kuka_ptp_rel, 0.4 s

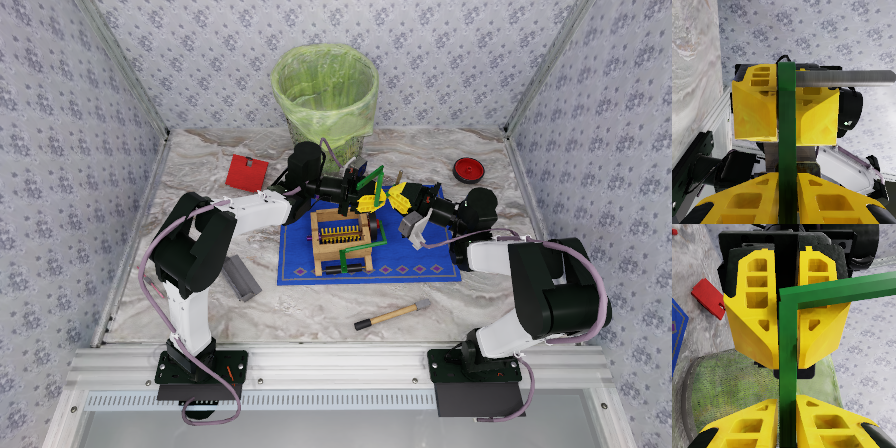R joints 5 90 28 66 -58 -76, 337 -130 214, 44 90 3, 16 -11 98, 8. L joints -34 114 71 33 66 -91, 318 -96 221, -18 -98 -7, 16 -10 98, 8. Camera -112 -2 853, 50 0 -87, 0 -100 -1

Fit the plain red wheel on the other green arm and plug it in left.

R: PTP_REL {A1 -0.15, A2 -0.20, A3 -0.08, A4 -0.59, A5 0.42, A6 0.07}
R: GRIP(22.9)
L: PTP_REL {A1 0.00, A2 0.00, A3 -0.41, A4 0.07, A5 0.00, A6 -0.28}
L: GRIP(0.0)
